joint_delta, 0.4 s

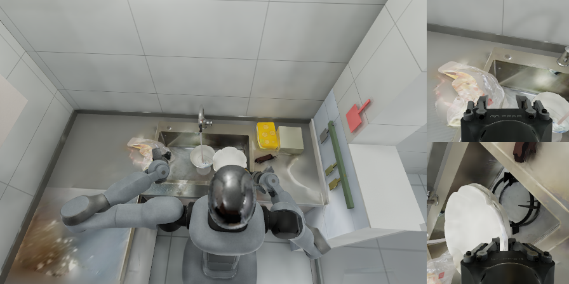R joints -76 53 9 133 123 -6 66, 358 -83 272, 46 44 -77, -56 -53 -64, 14. L joints 0 9 58 -140 -116 10 -58, 411 371 384, 68 18 -71, 26 -97 0, 54. Camera -199 40 1590, 50 3 -86, 5 -100 0

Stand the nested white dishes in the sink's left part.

R646629364378457445537486 L500500500500500500500501
